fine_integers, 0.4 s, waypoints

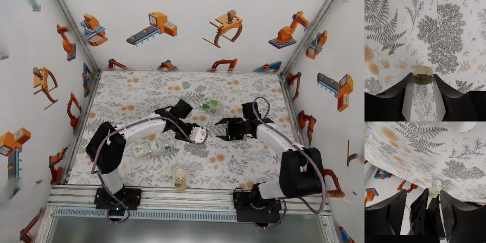R 299 -145 95, 31 50 -81, -91 -10 -41, 52. L 272 -9 76, 0 -59 -81, -91 34 -24, 29. Camera -135 6 942, 49 2 -87, 3 -100 -1
29885,-14526,9492,-19550,15767,995,5161,27166,-926,7628,14624,-22777,7349,2901

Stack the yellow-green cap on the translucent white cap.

30842,-8753,15798,-17601,8821,405,5222,29008,142,14651,14381,-15906,11576,2358
